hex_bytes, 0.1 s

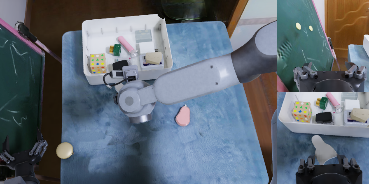R -33 945 432, -9 89 44, 98 0 20, 60. L -355 884 282, -29 30 91, 95 0 31, 90. Camera 1016, 0 90 43, 100 0 0

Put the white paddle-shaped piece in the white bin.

8EF84774A80880A7F6CA9800800800800800800000
